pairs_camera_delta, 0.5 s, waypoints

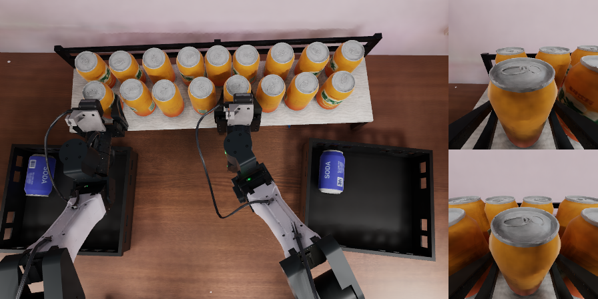R 31 -136 727, -2 -94 34, 100 -3 -1, 66. L -299 -123 727, -3 -95 33, 100 -3 -1, 66. Camera 849, -1 -19 -98

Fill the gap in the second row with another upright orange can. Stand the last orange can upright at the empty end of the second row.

R: position x=+0 y=+0 z=+0 rotation rx=+0.1 ry=+0.0 rz=+0.1 grip=+15 | L: position x=+0 y=+0 z=+0 rotation rx=+0.0 ry=+0.4 rz=-0.1 grip=+15
